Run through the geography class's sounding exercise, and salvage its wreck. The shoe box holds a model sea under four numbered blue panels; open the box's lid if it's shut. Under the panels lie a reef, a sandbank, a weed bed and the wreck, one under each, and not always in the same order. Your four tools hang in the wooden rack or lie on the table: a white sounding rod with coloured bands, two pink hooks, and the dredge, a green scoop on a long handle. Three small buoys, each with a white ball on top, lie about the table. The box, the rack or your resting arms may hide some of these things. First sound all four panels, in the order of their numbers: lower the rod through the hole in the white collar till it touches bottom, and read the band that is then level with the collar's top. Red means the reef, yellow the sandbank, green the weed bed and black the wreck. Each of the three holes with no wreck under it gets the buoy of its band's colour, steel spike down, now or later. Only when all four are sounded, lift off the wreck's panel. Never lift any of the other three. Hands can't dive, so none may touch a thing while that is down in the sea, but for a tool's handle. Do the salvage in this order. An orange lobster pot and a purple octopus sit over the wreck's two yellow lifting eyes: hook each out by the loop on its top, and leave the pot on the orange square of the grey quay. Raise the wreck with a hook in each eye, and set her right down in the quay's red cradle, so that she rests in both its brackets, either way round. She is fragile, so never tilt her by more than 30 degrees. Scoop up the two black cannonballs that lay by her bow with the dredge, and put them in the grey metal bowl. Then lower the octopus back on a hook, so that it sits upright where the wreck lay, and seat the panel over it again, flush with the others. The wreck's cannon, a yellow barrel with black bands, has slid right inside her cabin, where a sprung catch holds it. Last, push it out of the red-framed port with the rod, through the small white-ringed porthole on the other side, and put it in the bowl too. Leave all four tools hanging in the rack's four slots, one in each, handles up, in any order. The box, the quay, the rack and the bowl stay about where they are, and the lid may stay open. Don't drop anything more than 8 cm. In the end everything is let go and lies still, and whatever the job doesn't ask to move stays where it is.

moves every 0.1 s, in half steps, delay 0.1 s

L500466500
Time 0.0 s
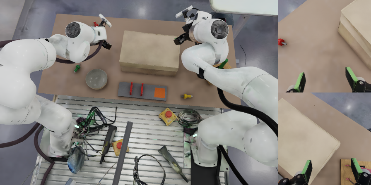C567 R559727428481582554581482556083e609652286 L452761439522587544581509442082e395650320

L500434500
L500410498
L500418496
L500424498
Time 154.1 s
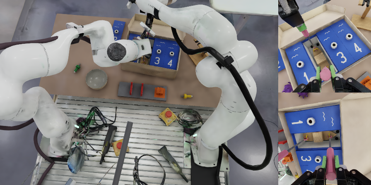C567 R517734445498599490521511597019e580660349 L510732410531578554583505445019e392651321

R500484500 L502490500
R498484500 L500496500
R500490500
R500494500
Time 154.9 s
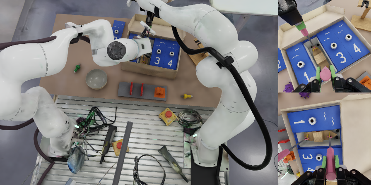C567 R517732445498599490521511597018e580660349 L510731410531578554583505444019e392651321

hold
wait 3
R500474500498504500490 L500472502500502500490
R500446500498506500490 L500444502500504500490
R500426500 L498426502
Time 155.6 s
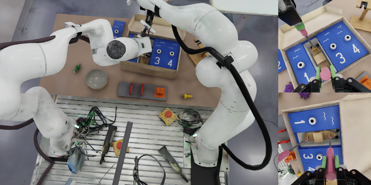C567 R517724445497599489524511596018e580661350 L511723410533578554582505443019e390651320

R500430498 L498434500
R498438500 L502440500
R498436500 L500436500
R500436496498504500490 L496434496500502500490
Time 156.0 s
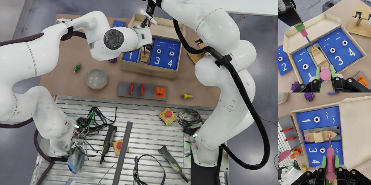C567 R517712445497599489524511596018e579661351 L511712410533578554582505443019e385651319

R502436492498506500490 L494438492500506500490
R503460480500514500490 L487462485500514500490
R506480468500522500490 L481482477500522502490
R508500460500524500490 L474500471500524500490
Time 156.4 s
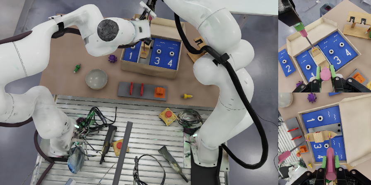C567 R518703442496599489534512593018e579661350 L508702407537578550576506435019e379653318

R508502460500524500490 L476500471500524498490
R506504462500522500490 L479502473500524498490
R504504462500522502490 L481502475498524500490
R506502460502524502490 L479500475500524500490
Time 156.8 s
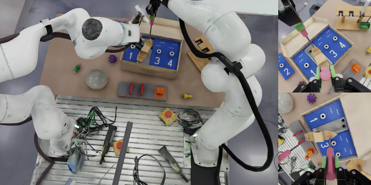C567 R520703434495599489549512586018e584655341 L504702401546578543563505423019e369656318

R508502460502524502490 L479500475500524500490
R506504458500524500490 L479502475500524500490
R506504460500524500490 L481502477498524500490
R506504460500524500490 L481500477500524500490
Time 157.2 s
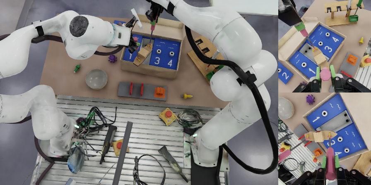C567 R521703425493599490564512576018e589651332 L500702397553578534549505413019e360660321

R504502456502524502490 L481500477500524500490
R504502454502524502490 L481502477500524500490
R504504456500524502490 L483500479498524500490
R504504456500524500490 L483500479500524500490
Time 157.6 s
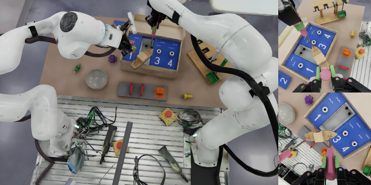C567 R522703416491599492577512563018e594649323 L496703392558578524532505406019e352665325

R502504456500524500490 L481500481500524500490
R500502454502522500490 L483500481500524498490
R502502454502522502490 L485498481500524498490
R502504456502524502490 L485498481500524500490
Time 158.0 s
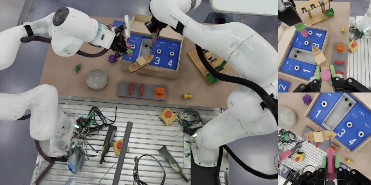C567 R522703407490599494586512549018e599648315 L493702388562577513515505401019e345670330

R502504454500524502490 L483500481500524500490
R500504454500524500490 L485498483498524500490
R500502454500524502490 L485498483500524500490
R500504454500524502490 L487498485500524500490
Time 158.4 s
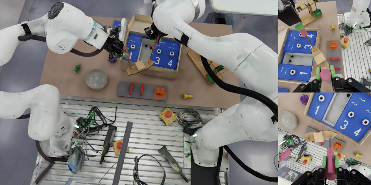C567 R522703398489599495594512533018e603647307 L490703384563578502497505400019e340676335

R499504452500524502490 L487498485500522500490
R497502452502524500490 L489498485500522500490
R495502452502524500490 L489496483500524500490
R498502454500524502490 L489496485500524500490
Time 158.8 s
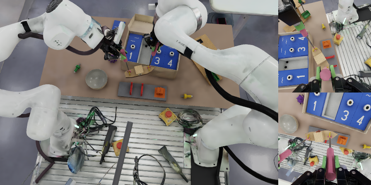C567 R522703386488599498598512513018e607649298 L487703379562578489477505403019e338680342

R496504454500524502490 L489498487500524500490
R496504454500524502490 L491498484500522500490
R493504452502524500490 L491498484500522500490
R494510454500522502490 L491504486500522500490
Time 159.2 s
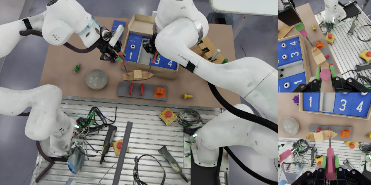C567 R521703378488599500599512497018e610650292 L485703376560578480462505407019e337683347

R494518456500522500490 L493512486500522500490
R497532472500514502490 L496526492500514500490
R499540486502506502490 L498534498500506500490
R500528500 L498524502
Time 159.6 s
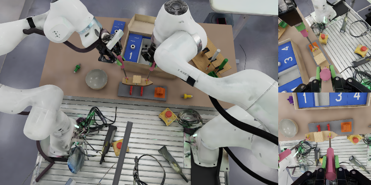C567 R520708371488599501598512487018e612652287 L484708374557578473452504413019e337686351

R500524500 L500522502
R500522500 L498522502
R500530500 L500528502
R500518502 L500516504
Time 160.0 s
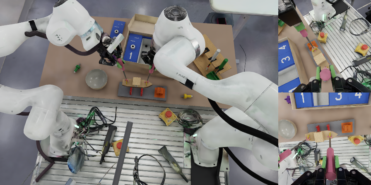C567 R520713371488599501598512487018e612652286 L484713374557578472452504413019e336687351

R500510500 L498510504
R500512500 L498510504
R502518500 L500514504
R502518500 L500514504
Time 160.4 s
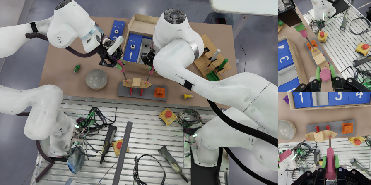C567 R520716372488599501598512487018e612652286 L484715374557577473452505413019e336687351

R500514500 L500514504
R500514498 L498514504
R500510500 L498508504
hold
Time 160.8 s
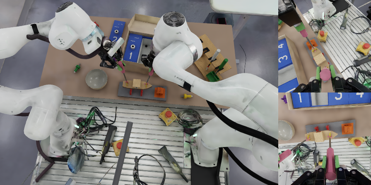C567 R520718371488599501598512487018e612652285 L484718374557577473452505413019e336687351

hold
hold
hold
hold
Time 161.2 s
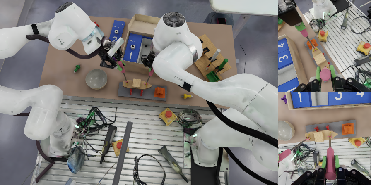C567 R520718371487599501598513487018e612652285 L484718374557578473452505412019e335688351

hold
hold
hold
R500510498 L500510498
R500520498 L500520498
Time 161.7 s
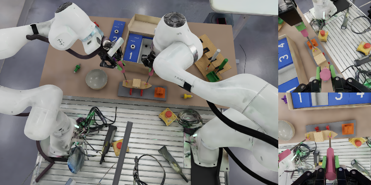C567 R520719371487599501598513487018e612652285 L484718374557578474452505412019e335688350

R500528500 L500528500
R500526500 L498526502
R500522500 L498520502
R500518498 L500518500
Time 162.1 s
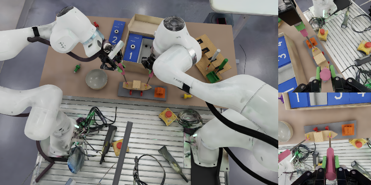C567 R520724372487599501598513487018e612652285 L484723374557578474452505412019e335688350

R500516498 L500518500
R498516500 L502518502
R498516500 L500516502
R498516500 L500516502
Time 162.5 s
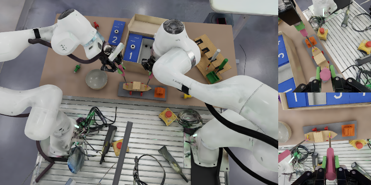C567 R520727371487599502598513487018e612652285 L484726374557578474452505412019e334689350

R498512500 L500512502
R498512500 L500512502
R498514500 L500514502
R498514500 L500516502
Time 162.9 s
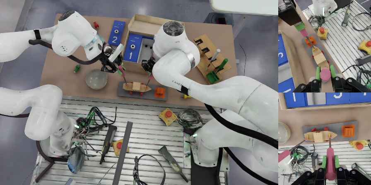C567 R520730371487599502598513487018e612652285 L484729374557578474452505412019e334689350

R496508500 L502510502
hold
hold
hold
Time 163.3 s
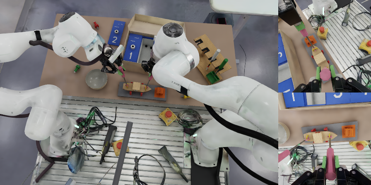C567 R520731371487599502598513487018e612652285 L484730374557578474452505412019e334689350

hold
hold
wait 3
R508500500500500498490 L508500498
R514500497 L516500493
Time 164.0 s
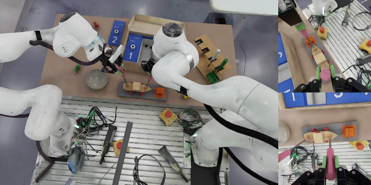C567 R520731371487599501598513487018e612652285 L485730374557578474452505412019e335688350

R520500497 L522500491
R522498497 L522500491
R522500497500500498490 L510488495
R522500499 L502478500
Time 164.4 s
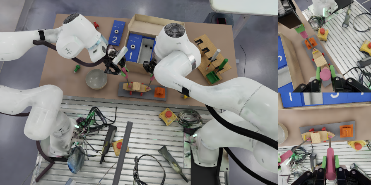C567 R523731371488599501598512487018e613653283 L489730372557578473452505412019e337686352

R516490499 L496470500
R510478499 L496472498
R504470500 L498458496
R504470502 L498444498
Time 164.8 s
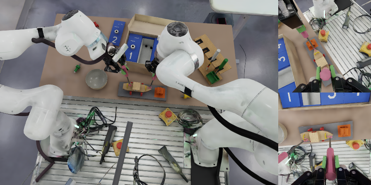C567 R524727370488599501598512487018e614653282 L489723373558577474452506412019e337686352

R510460501 L498432496
R514446499 L498434496
R514450497 L498460496
R512468497 L498488498
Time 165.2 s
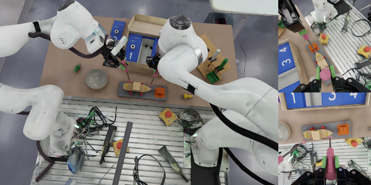C567 R526717370488599501598512487018e615654282 L488711373557577474452506412019e338685353

R508484500 L498504498
R508484502
R508482500
R508486500
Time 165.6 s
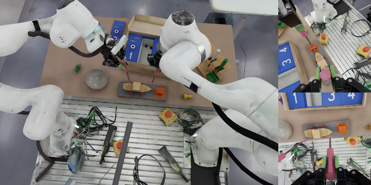C567 R526714370488599501598512487018e615654281 L488711372557578473452505412019e338685353

R508486500
R508486500
R508490500
R506496500
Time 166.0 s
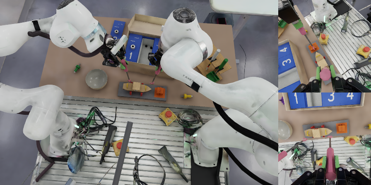C567 R527712370488599501598512487018e615654281 L488711372557578473452505412019e338685353

R504500500
R504500500
R504500500
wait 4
R512498529500502498490e489494511
R545490604500508496490e464480542
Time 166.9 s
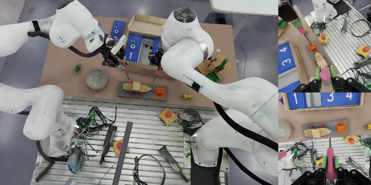C567 R528712371489599502598511486018e613653285 L488711372557578473452505412019e338685353

R600484695498512494490e440466587
R661490748497516490490e432462626
R707502738495518486490e447474635
R704508678497516486490e470488614
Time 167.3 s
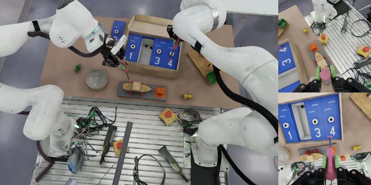C567 R560711416496600502596504474018e605648300 L488711372557578473452505412019e338685353

R642506603497510490490e488496575
R550502535e498500530
R494496500
R490496497
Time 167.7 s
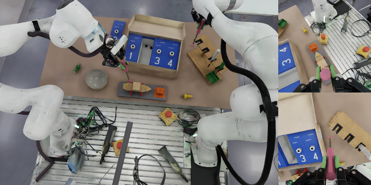C567 R577712429500600501595500470018e602647312 L488711372557578473452505412019e338685353

hold
hold
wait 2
R498530502
R500560502
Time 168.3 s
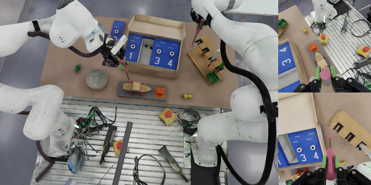C567 R578715429501600500595500470018e602647312 L488711372557578473452505412019e338685353

R500560502
R500550502
R500542500
R500552498
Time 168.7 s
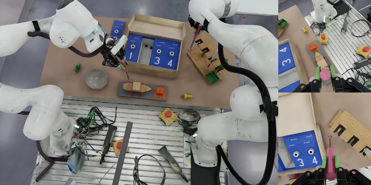C567 R578725429501600500595500470018e602647312 L488711372557578473452505412019e338685353

R498532500
R498520502
R498520500
R500528500
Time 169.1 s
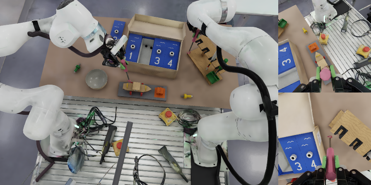C567 R578731429500600500595500470018e601647313 L488711372557578473452505412019e338685353

R500524502
R500516502
R500516500
R500516500
